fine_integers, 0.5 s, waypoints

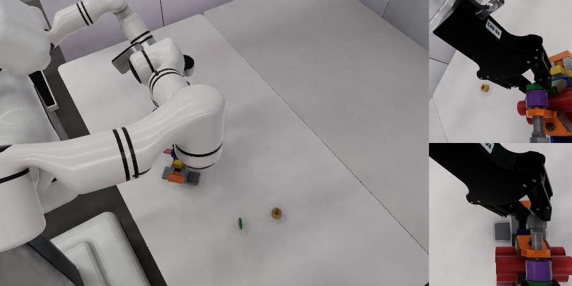R 328 -1 160, 17 17 -97, 71 -70 0, 25. L 385 62 163, 20 -72 -66, -50 51 -70, 22. Camera 115 -540 935, 29 50 -82, 86 -51 0
32773,-99,16042,-27924,-11641,-3399,2496,38515,6181,16303,8740,-26920,12725,2179

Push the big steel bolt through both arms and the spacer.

32763,-81,16043,-27930,-11630,-3394,1278,37985,5686,16275,8711,-26904,12739,888
